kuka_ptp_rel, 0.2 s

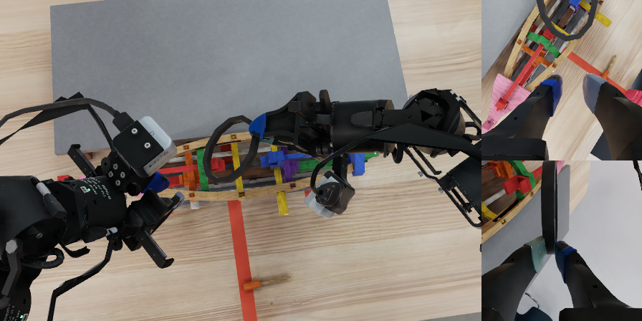R joints 33 34 -44 74 -68 -1 60, 335 -30 190, 22 86 -46, 3 46 89, 9. L joints -19 -41 26 109 -60 -20 67, 270 76 204, 22 -57 -79, -82 -55 17, 19. Camera 130 14 824, 26 -3 -97, -12 -99 0

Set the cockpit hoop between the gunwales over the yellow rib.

R: PTP_REL {A1 2.97, A2 -4.14, A3 -2.59, A4 -3.65, A5 -1.75, A6 -1.76, A7 2.02}
R: GRIP(0.0)
L: PTP_REL {A1 -0.24, A2 -0.87, A3 0.76, A4 0.32, A5 -0.21, A6 0.97, A7 -0.57}
L: GRIP(19.7)
